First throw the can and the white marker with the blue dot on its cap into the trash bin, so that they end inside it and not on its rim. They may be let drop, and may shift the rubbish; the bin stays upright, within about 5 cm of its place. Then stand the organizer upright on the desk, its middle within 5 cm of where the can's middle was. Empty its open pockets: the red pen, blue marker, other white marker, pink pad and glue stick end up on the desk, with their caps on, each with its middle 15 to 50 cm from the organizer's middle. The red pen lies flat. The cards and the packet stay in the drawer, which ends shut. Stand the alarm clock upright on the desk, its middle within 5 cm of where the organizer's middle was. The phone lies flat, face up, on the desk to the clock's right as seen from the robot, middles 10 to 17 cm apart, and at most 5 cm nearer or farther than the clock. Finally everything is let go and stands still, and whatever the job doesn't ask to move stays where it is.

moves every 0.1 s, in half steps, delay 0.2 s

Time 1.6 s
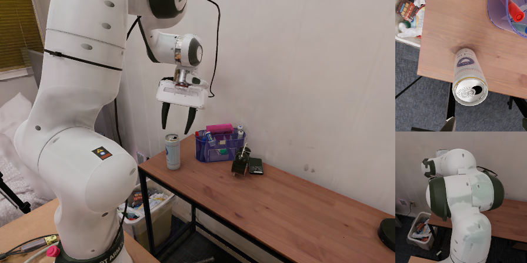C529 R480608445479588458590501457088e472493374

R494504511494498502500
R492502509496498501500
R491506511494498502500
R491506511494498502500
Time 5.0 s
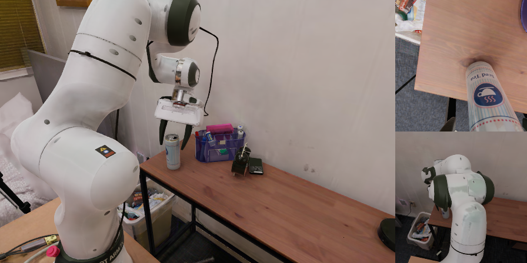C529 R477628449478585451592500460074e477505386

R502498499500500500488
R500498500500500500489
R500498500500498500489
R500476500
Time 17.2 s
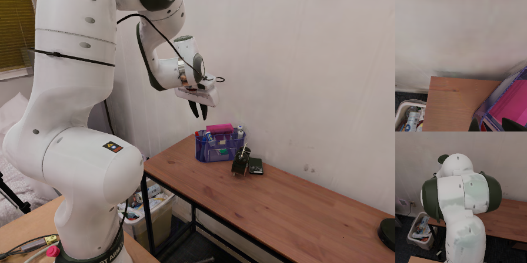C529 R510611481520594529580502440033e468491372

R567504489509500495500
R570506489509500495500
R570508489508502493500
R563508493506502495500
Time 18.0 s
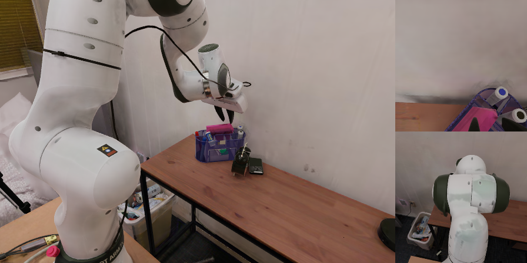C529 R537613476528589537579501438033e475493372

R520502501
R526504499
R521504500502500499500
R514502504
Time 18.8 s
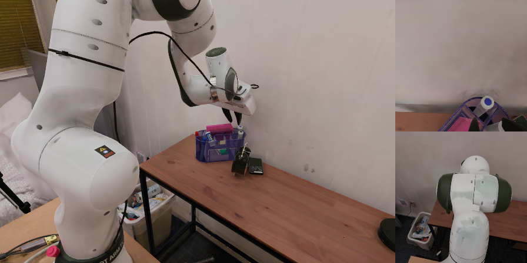C529 R544614475530587540578501438033e478495373

R504500505
hold
hold
hold
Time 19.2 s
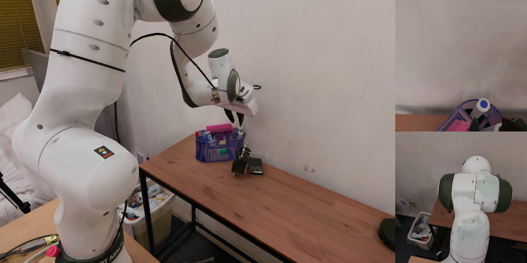C529 R545614475530587540578501438033e479495373

hold
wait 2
R505506506503500497500
R511512509507500496500
R513528512509500495500
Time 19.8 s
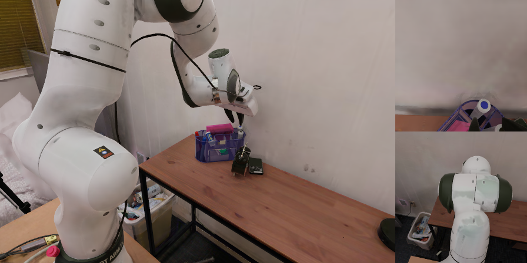C529 R545614475530587540578502438033e480496374

R511534509509500495500
R505522509505502496500
R505514509
R507510508
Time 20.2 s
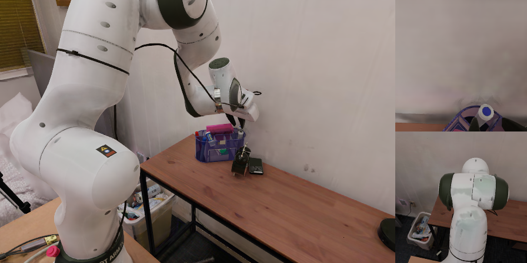C529 R547620477532583545578503438033e481500378

R509516508
R507516508
R505510509
R504510507
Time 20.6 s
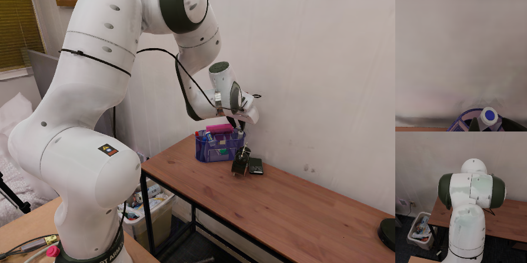C529 R548623479533583544578502438033e481502381

R504512507
R502508506
hold
hold
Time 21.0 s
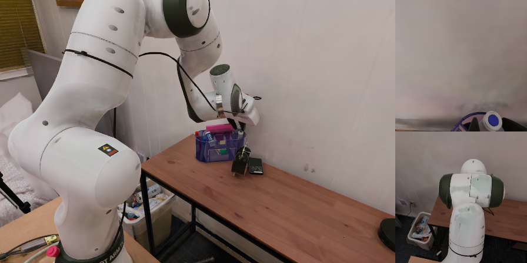C529 R549625480533583544578502438033e482504382

hold
hold
R500498500500500500476
R500498500500500500476
R502500499500500500488
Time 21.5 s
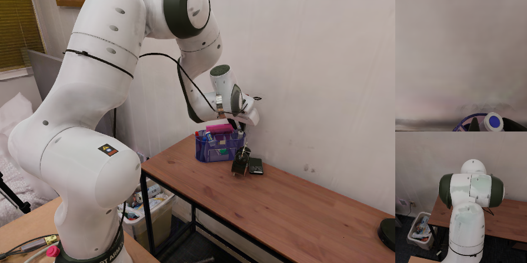C529 R549625480533583544578503438021e482504382

R502500499500500500489
R500500500500500500489
R500500500500500500489
R497478497
R495456494
R494416490
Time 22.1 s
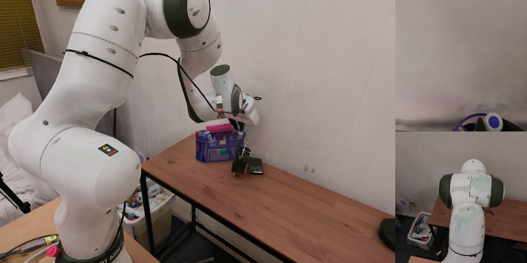C529 R549624480533583545578503437020e481502380

R493396485
R493388485
R493392485
R494396490
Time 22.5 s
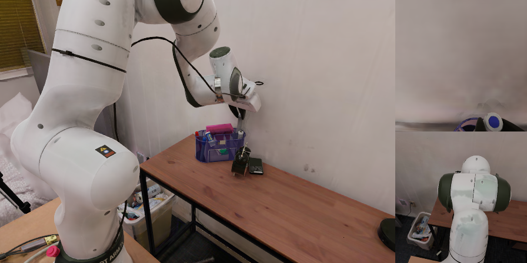C529 R548604479533583545578502437020e478494372

R496394490
R496438493
R497484497
R500516500
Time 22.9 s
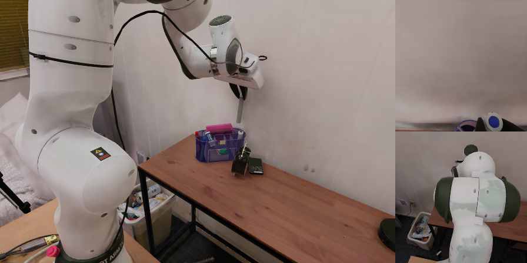C529 R547583477533583545578503437020e473487363

R501508502
R502496499
hold
hold
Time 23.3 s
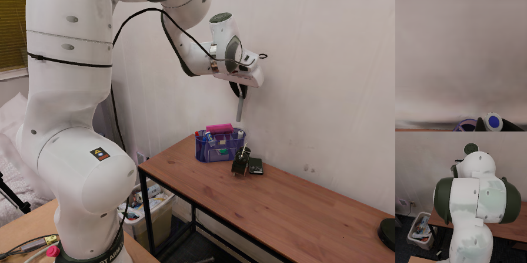C529 R547585477533583545578503437020e473487362

hold
R474498512
R449498526
R430498535
R437502528
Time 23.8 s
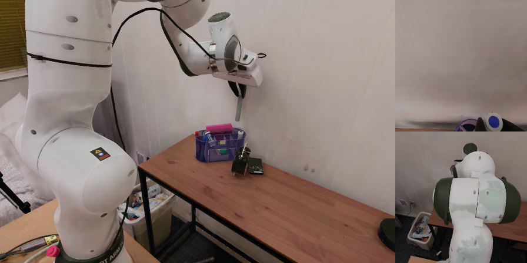C529 R542585480533583545578503438020e471487362

R442506524
R437508525
R436510524
R440512523
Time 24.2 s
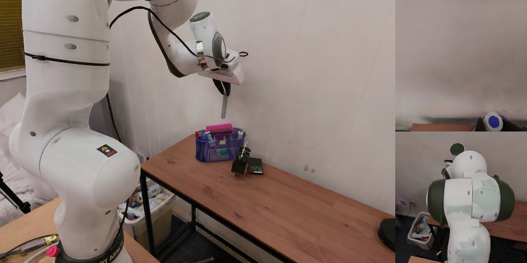C529 R528586486532583545578503438020e468487364

R439516521
R437518523
R438520520
R438522520
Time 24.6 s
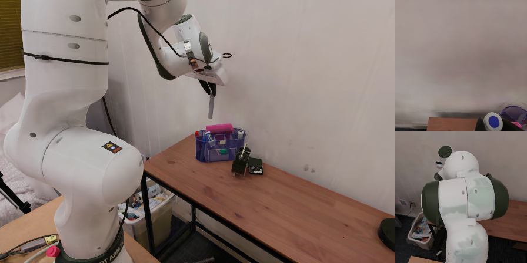C529 R515589491533583545578503438020e466487366

R438524517497500503490
R438526517492500507490
R439526519489500509490
R438528520487500509490
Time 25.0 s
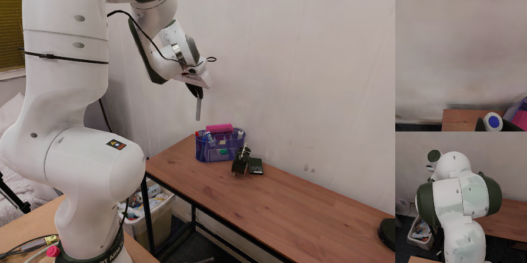C529 R502593494531585543578503438020e463488369

R437530515485500510490
R438530514485500510490
R440532513486500512490
R440536513486502512490
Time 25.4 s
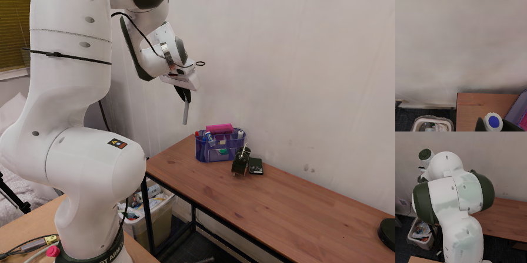C529 R488599497525591534578502437020e462491374

R441540512486500512490
R441538512485500510490
R443540510485500510490
R443542510485500510490
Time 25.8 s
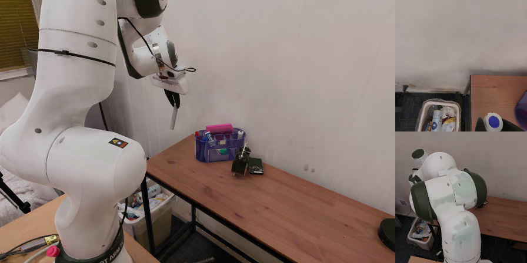C529 R476607499517595525577502437020e461495380

R446546508486500512490
R447548506486500512490
R450548506486500512490
R449548505485500510490
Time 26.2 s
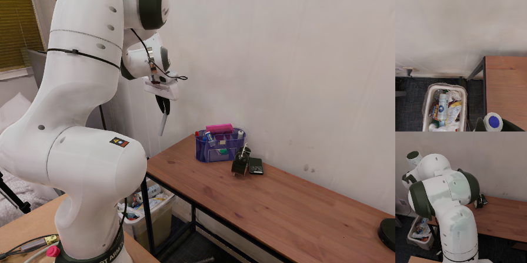C529 R464617500510598515577502437020e461501387

R452552502485500510490
R453554501486500512490
R456556501486500512490
R460558500486500512490
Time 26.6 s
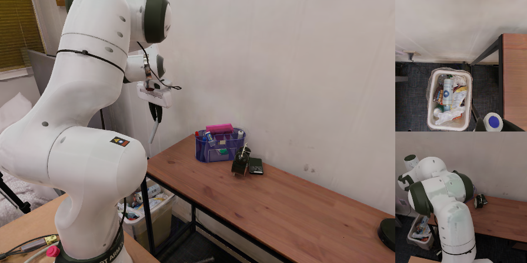C529 R454627500502600504577501436020e460508394

R462558499485500510490
R463560497486500512490
R468562496486500512490
R471564494486502512490
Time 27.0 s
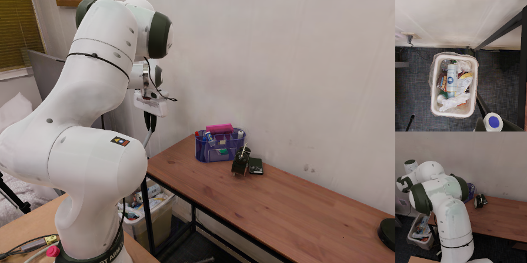C529 R446640499495600494577500436020e461518401

R476566491485502510490
R476566491486500512490
R482560492488500511490
R486550493489500509490
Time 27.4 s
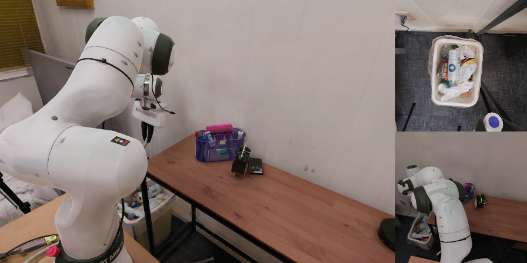C529 R441653496487598484576500435020e461529406

R492538494492500507490
R493520498495500504490
R496518498495500504490
R497518497495500504490
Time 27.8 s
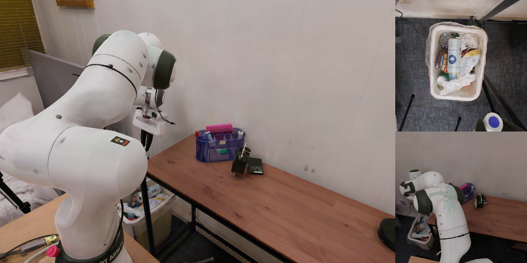C529 R439662494482596479576500435020e461538409

R497524497495500504490
R497522497
R496514498497500503490
R497512497495500504490
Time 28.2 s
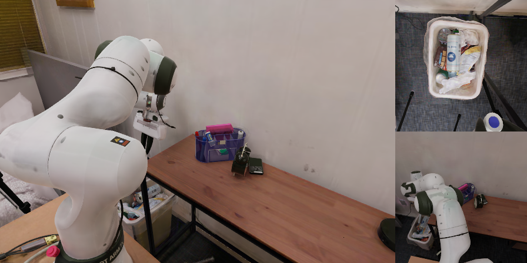C529 R438666494481595476576499435020e461542410

R497514497
R497516500498500504490
R497510500
R498504501
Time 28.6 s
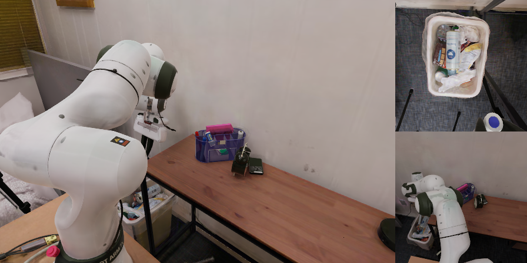C529 R438668493479594474576499436020e461544411

hold
hold
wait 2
R500500500500500500514
R500500500500500500514
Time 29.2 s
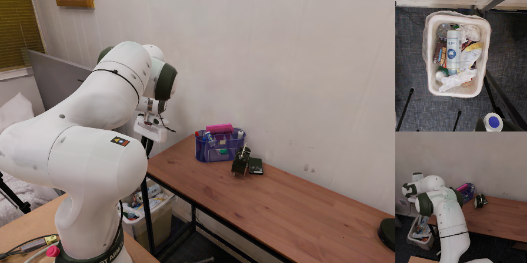C529 R438669493478594474576500435020e462545411

R500500500500500500510
hold
hold
hold
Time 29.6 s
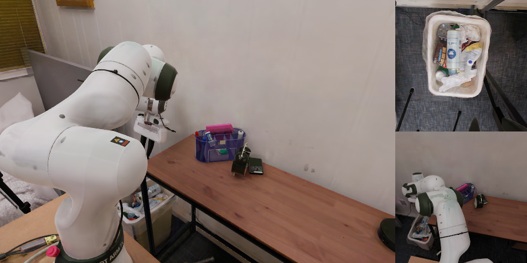C529 R438669493478594474576500435033e462545411

R500488500
R500476500
R500444500512496492500
R502422499524492485500
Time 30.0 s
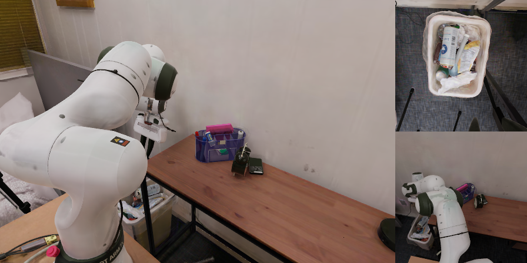C529 R438667493478594474576500436033e461540410

R505408493530490479500
R509412489528492478500
R520420496530492479500
R523420496530492479500
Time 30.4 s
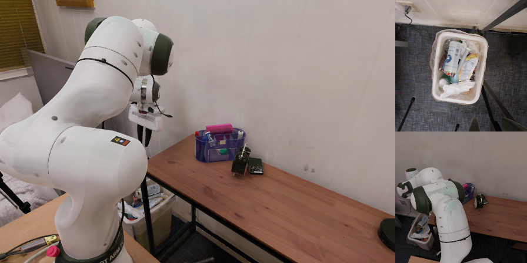C529 R439649494491599491581502441033e459522403

R533418492531492481500
R539420493533492480500
R525458492518494487500
R508492493505498496500
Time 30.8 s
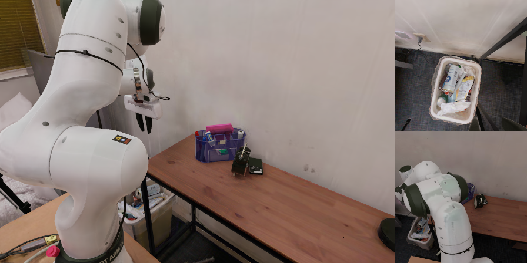C529 R445631494505599514585503447033e457506393

R497510503
R501504504
hold
hold
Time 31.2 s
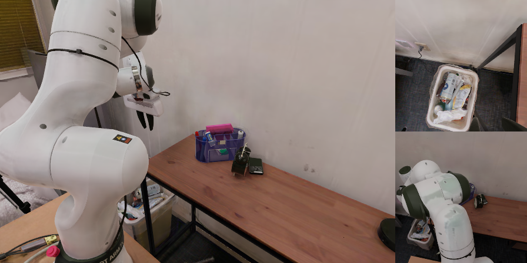C529 R446630494507599515585502448033e456502390

hold
R525486492502494499482
R548472482502488499482
R566464475502486499490
R560468474501486502500
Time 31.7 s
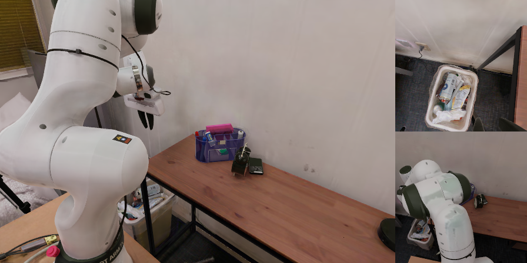C529 R450628492507598516587502451016e457500388

R554474477501486502500
R557474477503486500500
R560474477502486499500
R557476474502486499500
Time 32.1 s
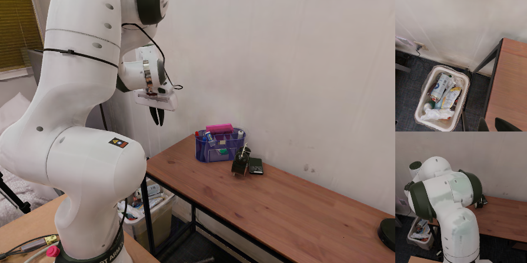C529 R464621488505598518592502461015e462495381

R560478474500486500500
R561478476503486500500
R560482477503484500500
R560484474503484500500
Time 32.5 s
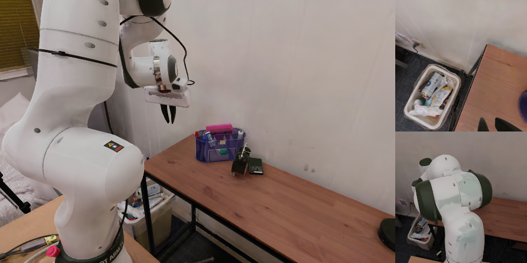C529 R476616483504598519596502471015e465491375

R561486473500486500500
R563486475500486500500
R561490476500486500500
R561494476503486500500
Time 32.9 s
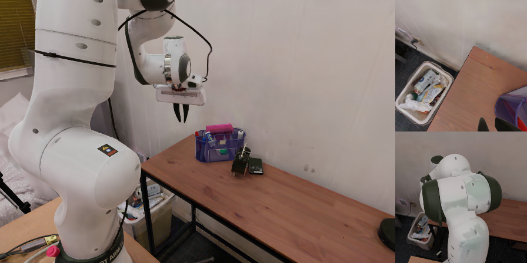C529 R490613478503598521598501481015e468489370

R563496477503486500500
R563498477503484500500
R564500479500484500500
R564500479502486499500
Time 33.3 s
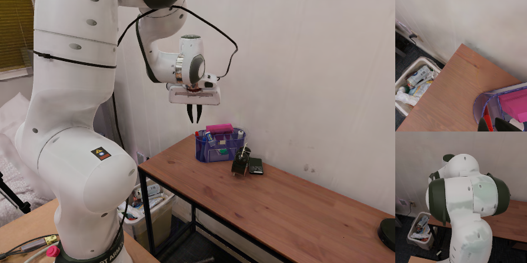C529 R503612473501598522600501492015e471489367

R562504480503486500500
R564508482503486500500
R561510484501486502500
R549510489500488500500
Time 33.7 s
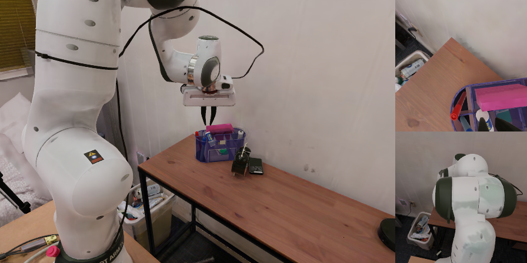C529 R517613468499597523600500503015e475489365

R536508493500492500500
R520504496
R517504496501496502500
R517506498501494502500
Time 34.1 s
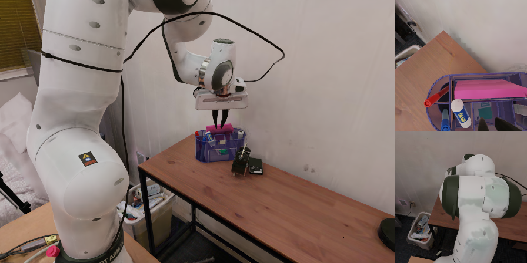C529 R525614465498597523600500509015e478491365

R523506496
R519506497500496500500
R511504498
R511504498500496500500
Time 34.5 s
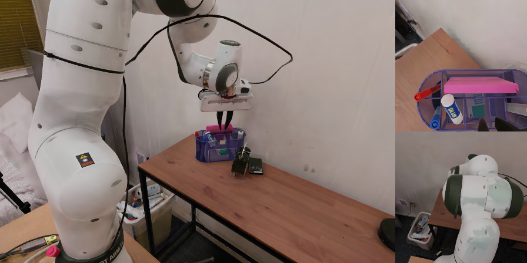C529 R529615464497597524599500512015e480491365

R514504498
R514504498
R508504501
hold
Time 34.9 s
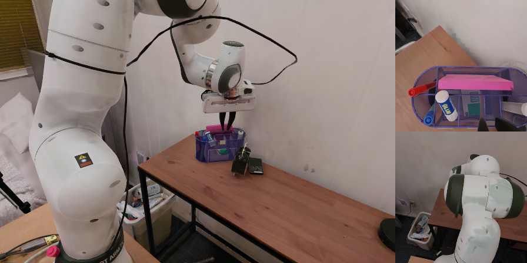C529 R531616464497597524599500514015e481492365

hold
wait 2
R498518504500498500500
R499534508
R501548513
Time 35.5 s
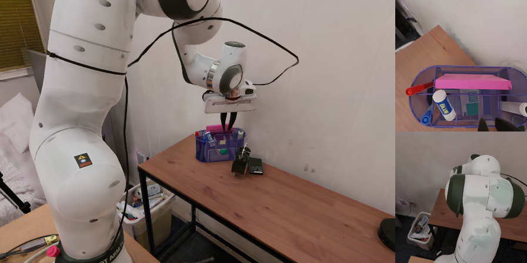C529 R531617464496597524599500514015e483493366

R503546513500500500500
R501526507
R501520507
R501520504
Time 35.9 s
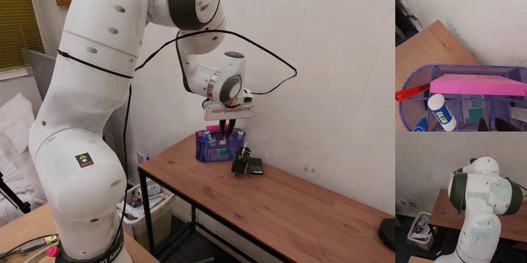C529 R531626466495597524599501515015e486497369

R501528507
R502518506
R504510505
R501508504
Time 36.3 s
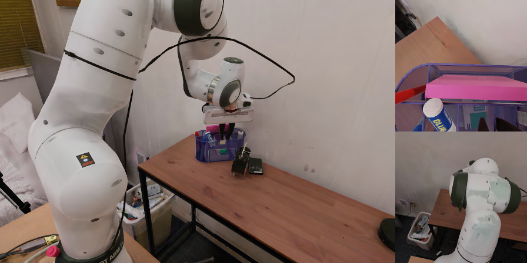C529 R531630467495597524599501515015e487499371

R500516503
R501516504
R501514504
R503512503
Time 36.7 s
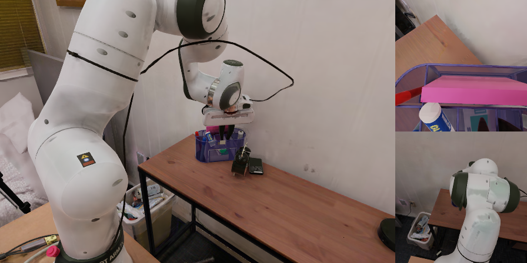C529 R531632467495597524599501515015e488500373

R503508503
R501502502
hold
hold
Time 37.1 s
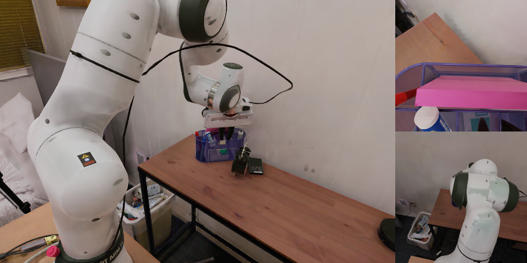C529 R531634468496597524599501515015e489502373

hold
hold
hold
hold
